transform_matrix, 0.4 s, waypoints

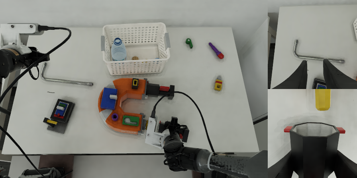R 162 -141 47, 50 -10 -86, 84 -18 51, 50. L 350 307 293, 60 3 -80, 1 -100 -3, 21. Camera 2 5 856, 39 -1 -92, -1 -100 1
right matrix: 0.207 0.843 0.497 0.162 0.978 -0.181 -0.099 -0.141 0.006 0.507 -0.862 0.047; gripper: 0.050
left matrix: 0.797 0.013 0.604 0.350 -0.006 -1.000 0.030 0.307 0.604 -0.028 -0.796 0.293; gripper: 0.021

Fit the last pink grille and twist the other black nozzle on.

right matrix: 0.148 0.813 0.563 0.177 0.989 -0.109 -0.101 -0.121 -0.021 0.572 -0.820 0.050; gripper: 0.036
left matrix: 0.751 -0.001 0.661 0.359 0.005 -1.000 -0.007 0.299 0.661 0.008 -0.751 0.306; gripper: 0.022
